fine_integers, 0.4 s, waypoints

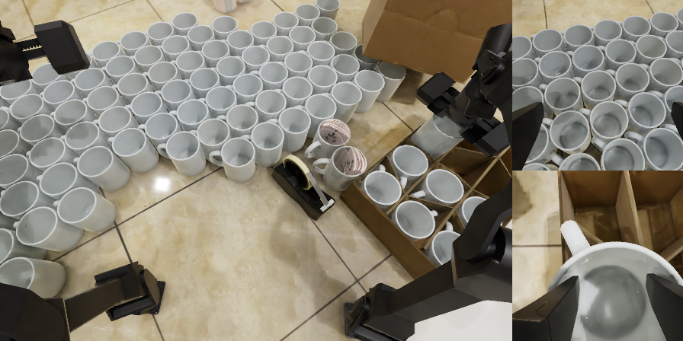R 415 -403 166, 33 -38 -86, -76 -65 0, 48. L 322 381 336, 66 32 -68, 44 -90 0, 86. Camera 32 0 642, 42 4 -91, 10 -99 1
41543,-40266,16578,25782,-11828,7005,4766,32222,38105,33631,-26524,-6094,-11660,8600

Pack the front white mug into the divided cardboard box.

41531,-40287,14987,25873,-11889,6999,7862,32209,38100,33632,-26527,-6094,-11654,8600
